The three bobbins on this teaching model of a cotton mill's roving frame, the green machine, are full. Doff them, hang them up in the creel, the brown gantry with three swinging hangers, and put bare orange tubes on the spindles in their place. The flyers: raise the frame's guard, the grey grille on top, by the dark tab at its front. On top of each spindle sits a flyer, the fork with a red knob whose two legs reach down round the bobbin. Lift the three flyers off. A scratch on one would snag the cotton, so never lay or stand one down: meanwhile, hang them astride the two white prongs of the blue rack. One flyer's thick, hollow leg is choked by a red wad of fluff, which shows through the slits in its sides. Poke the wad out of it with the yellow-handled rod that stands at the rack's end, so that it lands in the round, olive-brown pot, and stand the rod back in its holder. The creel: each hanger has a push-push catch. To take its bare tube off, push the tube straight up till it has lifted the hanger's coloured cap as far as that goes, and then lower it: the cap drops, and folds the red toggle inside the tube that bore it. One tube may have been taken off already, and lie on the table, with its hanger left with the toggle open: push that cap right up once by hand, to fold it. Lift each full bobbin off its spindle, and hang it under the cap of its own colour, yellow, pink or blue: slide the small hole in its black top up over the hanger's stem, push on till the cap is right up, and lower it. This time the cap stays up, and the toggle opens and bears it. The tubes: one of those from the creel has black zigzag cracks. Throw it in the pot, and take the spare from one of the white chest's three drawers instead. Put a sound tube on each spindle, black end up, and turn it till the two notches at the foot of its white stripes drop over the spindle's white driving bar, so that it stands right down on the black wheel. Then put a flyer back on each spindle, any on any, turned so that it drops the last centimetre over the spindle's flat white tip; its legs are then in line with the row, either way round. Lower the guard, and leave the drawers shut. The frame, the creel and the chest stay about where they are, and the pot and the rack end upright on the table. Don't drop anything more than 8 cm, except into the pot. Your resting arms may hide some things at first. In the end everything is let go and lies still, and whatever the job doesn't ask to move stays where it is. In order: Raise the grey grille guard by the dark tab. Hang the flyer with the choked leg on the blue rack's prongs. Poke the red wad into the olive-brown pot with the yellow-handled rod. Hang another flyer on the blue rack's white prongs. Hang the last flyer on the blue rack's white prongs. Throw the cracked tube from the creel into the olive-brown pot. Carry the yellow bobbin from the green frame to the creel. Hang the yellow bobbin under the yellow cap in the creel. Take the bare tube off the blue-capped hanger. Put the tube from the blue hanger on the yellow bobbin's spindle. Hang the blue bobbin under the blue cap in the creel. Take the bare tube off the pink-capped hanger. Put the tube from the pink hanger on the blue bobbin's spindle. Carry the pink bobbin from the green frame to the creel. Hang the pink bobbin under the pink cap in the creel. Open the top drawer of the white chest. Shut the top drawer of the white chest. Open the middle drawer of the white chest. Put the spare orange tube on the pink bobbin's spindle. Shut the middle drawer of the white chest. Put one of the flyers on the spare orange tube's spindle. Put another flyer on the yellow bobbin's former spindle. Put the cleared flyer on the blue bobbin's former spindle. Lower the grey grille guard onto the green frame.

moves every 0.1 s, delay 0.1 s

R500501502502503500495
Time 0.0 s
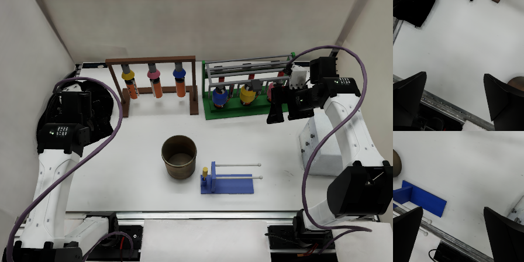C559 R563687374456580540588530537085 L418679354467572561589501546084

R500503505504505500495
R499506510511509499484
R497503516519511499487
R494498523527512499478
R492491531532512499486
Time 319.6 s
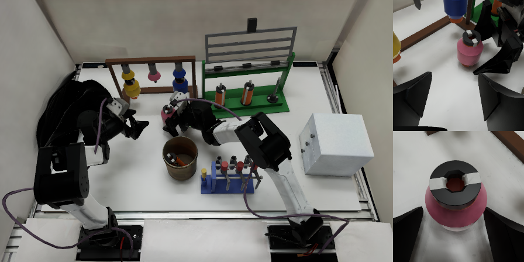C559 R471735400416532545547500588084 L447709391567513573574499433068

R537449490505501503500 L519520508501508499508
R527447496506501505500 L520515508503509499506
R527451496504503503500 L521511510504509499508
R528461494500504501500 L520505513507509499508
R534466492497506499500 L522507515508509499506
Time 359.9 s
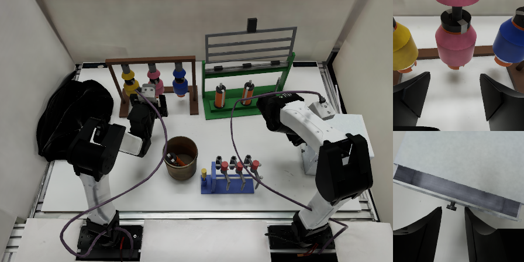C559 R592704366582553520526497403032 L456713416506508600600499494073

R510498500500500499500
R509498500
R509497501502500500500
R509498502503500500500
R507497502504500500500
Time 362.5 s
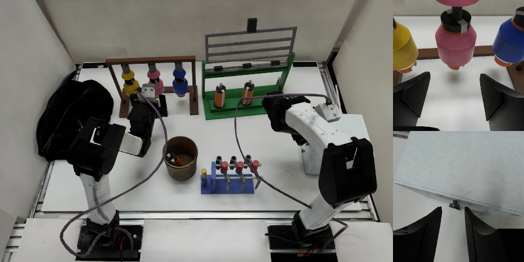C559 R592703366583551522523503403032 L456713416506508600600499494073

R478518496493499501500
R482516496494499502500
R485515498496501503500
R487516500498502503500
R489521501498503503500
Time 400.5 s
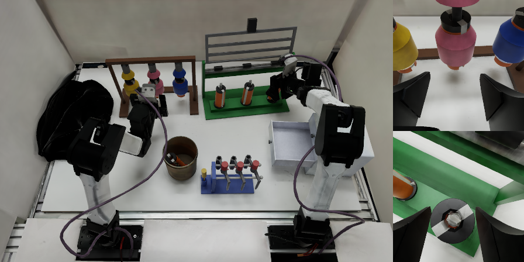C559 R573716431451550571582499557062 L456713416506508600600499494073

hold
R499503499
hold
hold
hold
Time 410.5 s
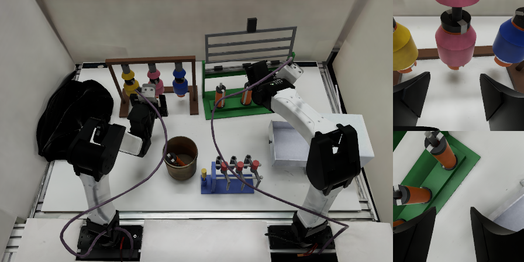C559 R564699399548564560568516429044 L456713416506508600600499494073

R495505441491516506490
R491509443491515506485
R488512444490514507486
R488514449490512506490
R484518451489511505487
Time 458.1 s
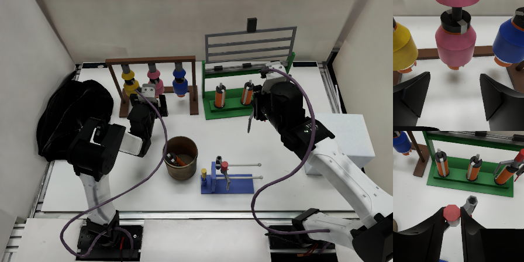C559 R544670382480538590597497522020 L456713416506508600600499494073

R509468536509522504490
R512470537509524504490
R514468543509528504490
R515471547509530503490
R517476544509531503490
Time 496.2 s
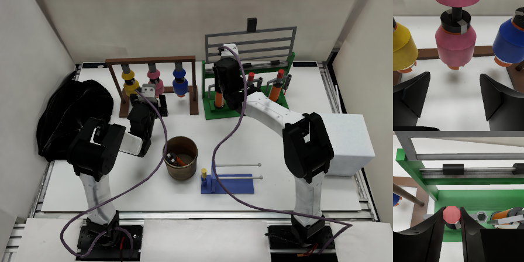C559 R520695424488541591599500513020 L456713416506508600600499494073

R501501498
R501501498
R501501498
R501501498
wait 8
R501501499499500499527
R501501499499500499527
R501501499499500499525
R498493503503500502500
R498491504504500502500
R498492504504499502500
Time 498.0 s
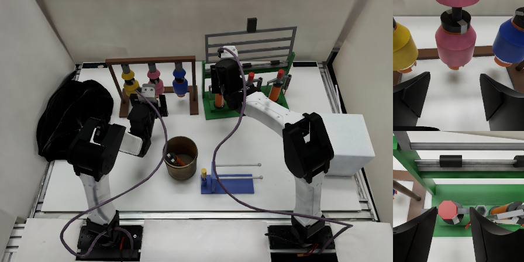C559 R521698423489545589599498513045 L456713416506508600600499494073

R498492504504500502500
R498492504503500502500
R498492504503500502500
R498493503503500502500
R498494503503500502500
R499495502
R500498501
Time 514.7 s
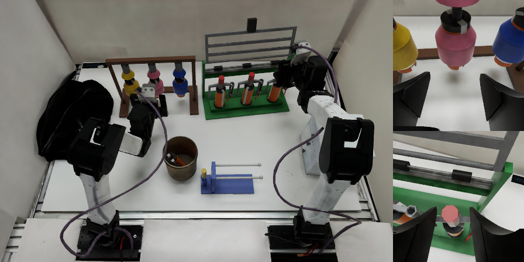C559 R575694431470529591595498532043 L456713416506508600600499494073

R507502501499510501495
R507501501499512501495
R505501500500512501495
R504499499500512501495
R505496499501512501495
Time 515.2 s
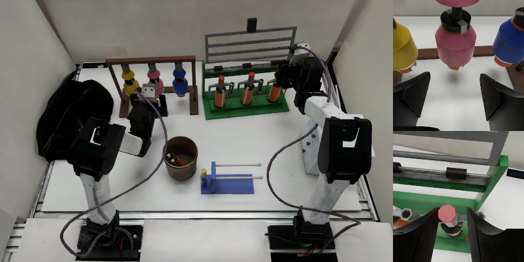C559 R576696431480531593598498522036 L456713416506508600600499494073

R503493499502510501495
R502491499502509501495
R500491499502505501495
R500489499502502501495
R500489498502501501495
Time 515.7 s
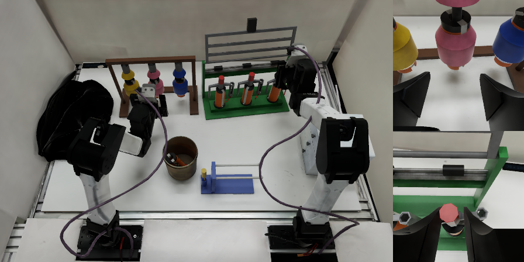C559 R575697431487531594599498514028 L456713416506508600600499494073

R501489498502501501495
R501489498502501500521
R501490498502501500522
R501490498502501500517
R501490498
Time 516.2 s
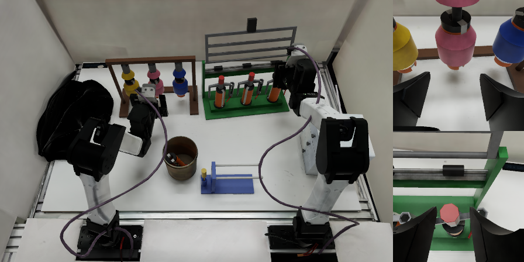C559 R575697432488531594599498514046 L456713416506508600600499494073

R500490498
R500490499
R500492499
R500495500
hold
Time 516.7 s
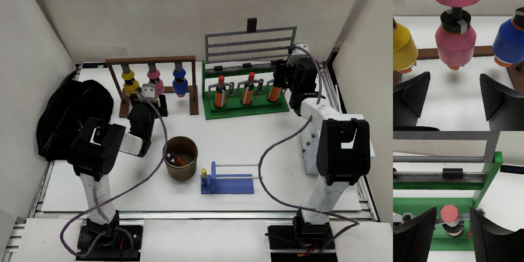C559 R576694431488529595599498513046 L456713416506508600600499494073

hold
hold
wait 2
R500501500500500500460
R499501500500500500460
R500501500500500500466
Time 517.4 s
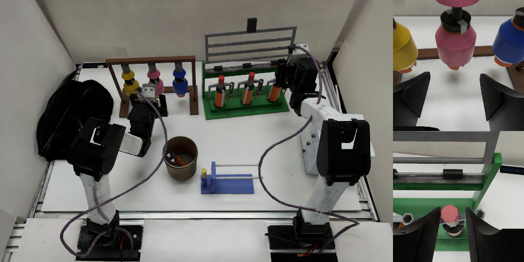C559 R576694431488529595599498513021 L456713416506508600600499494073

R500501500500500500481
R500501500500500500481
R500501500500500500481
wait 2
R500501500500500500527
R500501500500500500527
R500501500500500500524
hold
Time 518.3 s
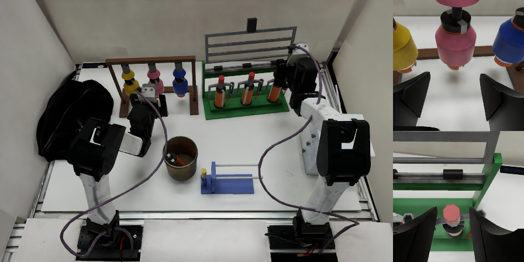C559 R575694431488529595599498513046 L456713416506508600600499494073

hold
hold
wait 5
R500501500500500500460
R500501500500500500460
R500501500500500500467
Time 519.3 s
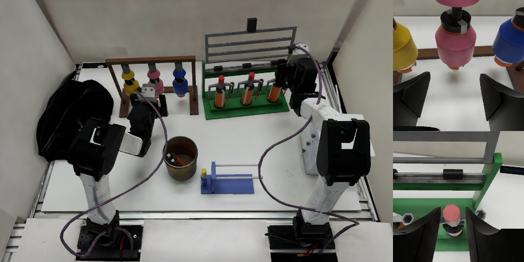C559 R575694431488529595599498513021 L456713416506508600600499494073

R500501500500500500481
R500501500500500500481
R500501500500500500481
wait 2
R501501500
R503501501499502500490
R504501501499505500490
R506501500499508500490
R507500500500510500490
R507500500500511500490
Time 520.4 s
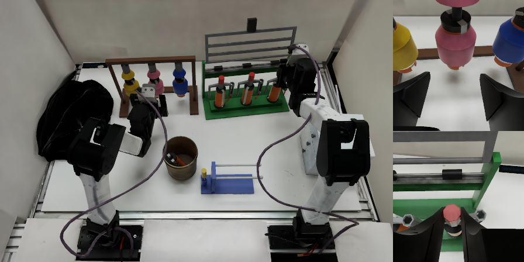C559 R576694431492529595600498509021 L456713416506508600600499494073

R507501500500512500490
R506501500500512500490
R505501500500510500490
R503501500500508500490
R502500500499505500490
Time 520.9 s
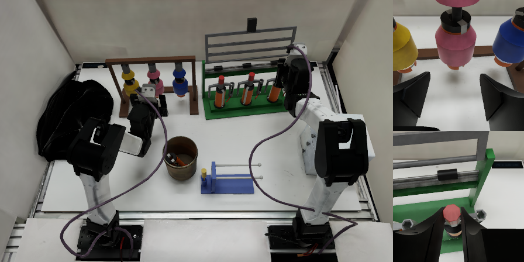C559 R576694431502529596600498499021 L456713416506508600600499494073

R500501500499502500490
hold
hold
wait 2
R501501501499500500527
R501500501499500500527
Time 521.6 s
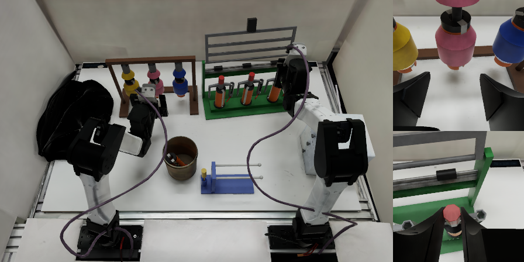C559 R576694431503529596600498497021 L456713416506508600600499494073

R500500501499500500524
R500500501
hold
R500498502
R500498502
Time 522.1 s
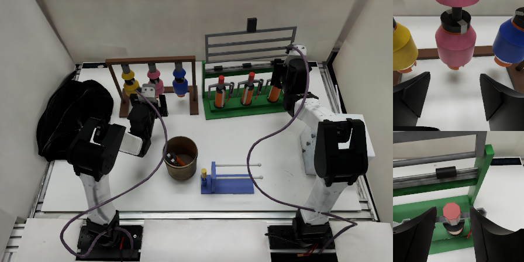C559 R576695431503530595600498497046 L456713416506508600600499494073

R500498502
hold
hold
hold
R500502500
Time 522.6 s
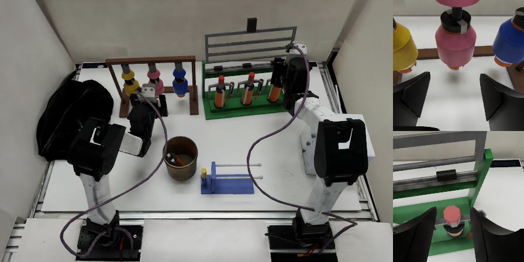C559 R576694431503529596600498497046 L456713416506508600600499494073

R500502500
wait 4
R501495497
R501489495
R501484487
R501477479
R498466472502501500500
R496459467504501499500
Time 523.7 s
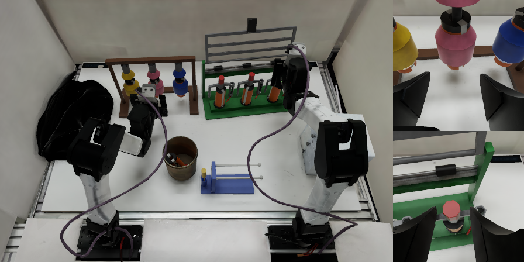C559 R576693428504531595600498497046 L456713416506508600600499494073

R487457475504500499500
R481462485502499498500
R469463500502497498505
R462457512504495498505
R457450522508493499507
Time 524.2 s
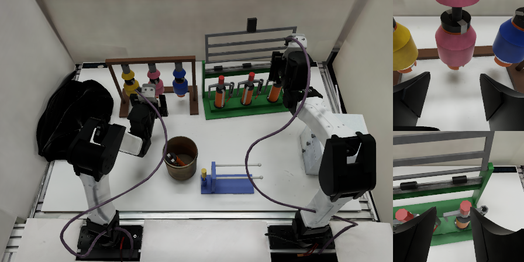C559 R567674425500524597600497500050 L456713416506508600600499494073

R457455528508491499500
R463464529507492499500
R467467529506493499500
R472471525505494499500
R475474522505494499500
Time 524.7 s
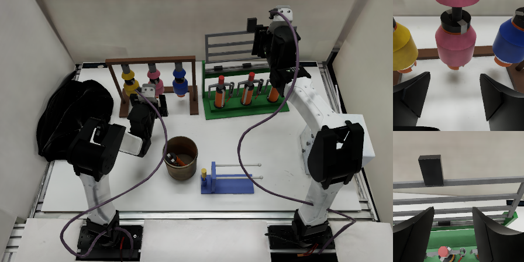C559 R552656438492511599600500508053 L456713416506508600600499494073

R481483515503495499500
R486490510501496498500
R490498504500497498500
R493500501499497498500
R495501499499498498500
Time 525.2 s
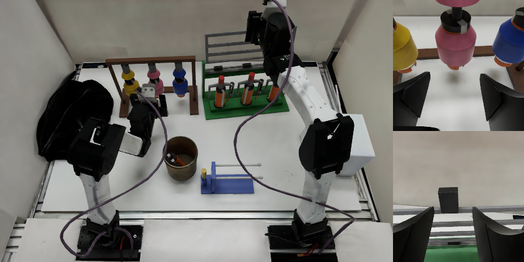C559 R547651443490507599599500510053 L456713416506508600600499494073

R496501499499498498500
R496501499500498498500
R496501499500498498500
R497501499
R497501499
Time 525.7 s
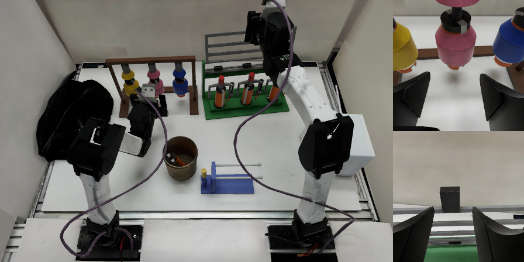C559 R547651443489508599599500511053 L456713416506508600600499494073

hold
hold
hold
hold
hold
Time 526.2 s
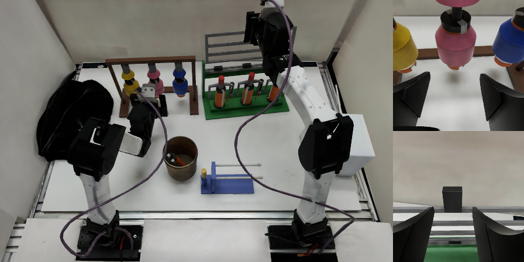C559 R546651443488508599599498512053 L456713416506508600600499494073

R499501505
R498501511500499500500
R497501519
R497501522
R499500521
R501501517
R503499514
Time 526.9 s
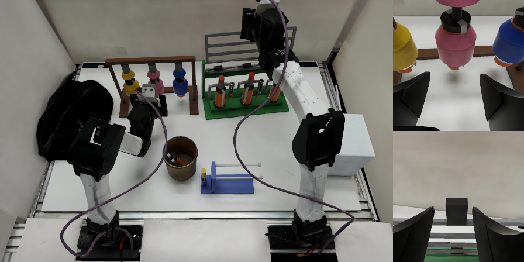C559 R543652450486508599599498514053 L456713416506508600600499494073

R505499511
R505500511
R506500508
R506502507
R507505505
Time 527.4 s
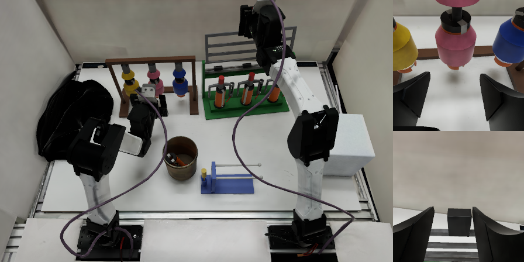C559 R542653453486508599599498514053 L456713416506508600600499494073

R508504505
R508503505
R507502505
R506502504
R506502504
R507500504
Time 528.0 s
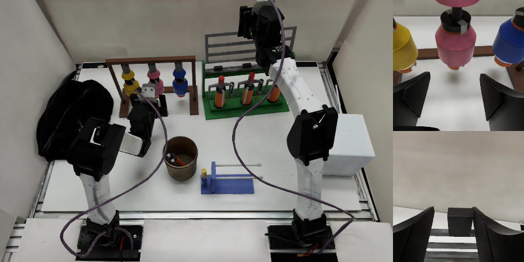C559 R542654454486509599599498515053 L456713416506508600600499494073

R508500504
R506500503500501500495
R505499503501501500495
R504497502501501500492
R502495501501500500492
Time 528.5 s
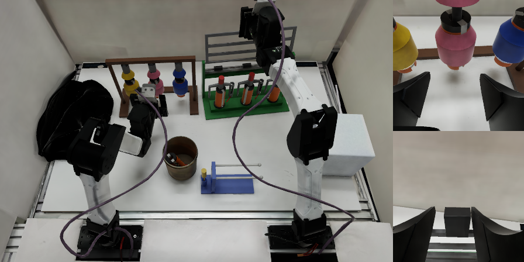C559 R543656454486510599599498514048 L456713416506508600600499494073

R500494500501500500492
R499494499501500500492
R499497499501500500492
R500500499500500500492
R499501499500500500492
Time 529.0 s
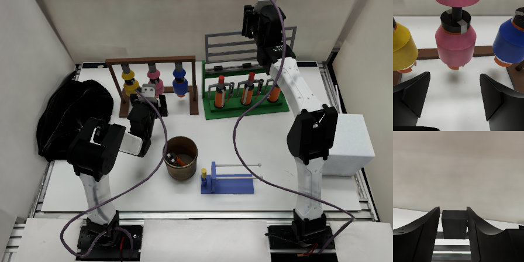C559 R544654455487508599599498513034 L456713416506508600600499494073

R499501499500500500492
R499501499500500500492
R499501499500500500492
R500501499500500500495
R500501499500500500495
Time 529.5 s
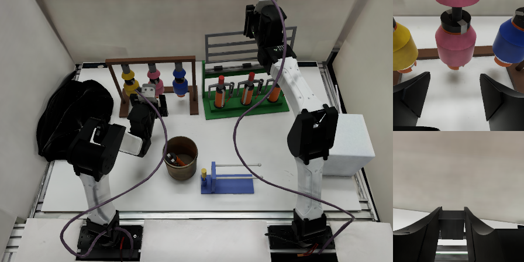C559 R544654455487508599599498513030 L456713416506508600600499494073

R500501499500500500506
hold
hold
hold
hold
